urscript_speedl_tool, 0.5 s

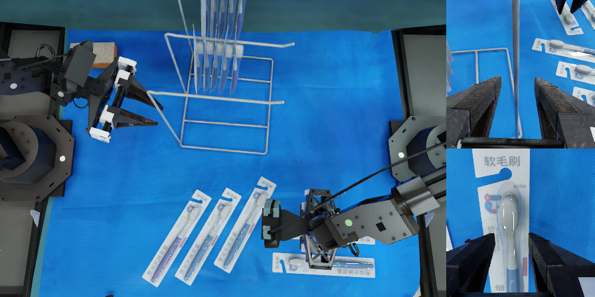R 196 745 1, 0 100 0, 7 0 100, 28. L -121 585 209, 93 25 -26, -27 -2 -96, 27. Camera 768, 1 97 24, 100 -1 0

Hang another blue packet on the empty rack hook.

speedl(in_tool([0.000, 0.000, 0.010, 0.00, -0.01, 0.00]), a=5) # right
rq_move(155) # right
speedl(in_tool([0.001, 0.000, 0.021, 0.00, 0.00, 0.00]), a=5) # left
rq_move(149) # left
